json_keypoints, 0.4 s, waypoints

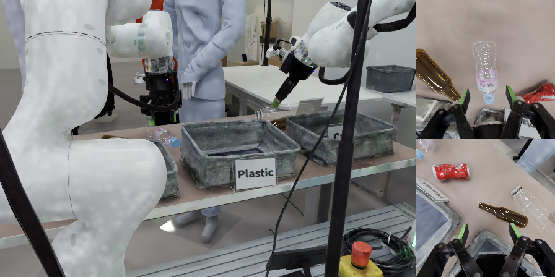R 494 -234 142, 48 21 -85, 64 -75 17, 84. L 608 127 76, -1 0 -100, 32 -95 0, 77. Camera -504 401 438, 88 -34 -34, -36 -93 0
{"right": {"points": [436.6, -259.0, 244.3, 460.7, -194.4, 133.2, 526.7, -272.6, 150.5]}, "left": {"points": [609.3, 127.1, 196.1, 623.4, 80.8, 76.0, 592.0, 173.0, 76.3]}}

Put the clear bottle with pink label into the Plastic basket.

{"right": {"points": [540.2, -330.7, 248.3, 521.4, -280.3, 129.1, 610.2, -333.4, 137.9]}, "left": {"points": [610.2, 125.9, 156.1, 625.1, 79.9, 35.9, 593.6, 172.2, 36.2]}}
